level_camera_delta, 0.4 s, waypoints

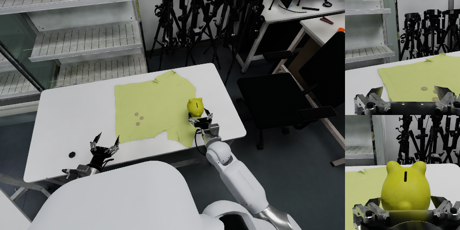R 127 812 512, -22 32 92, 97 1 23, 88. L -311 785 355, 14 22 97, 99 4 -15, 88. Camera 913, 0 86 51, 100 1 0

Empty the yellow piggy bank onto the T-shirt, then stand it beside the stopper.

R438497493502481501459 L497513508489516504500
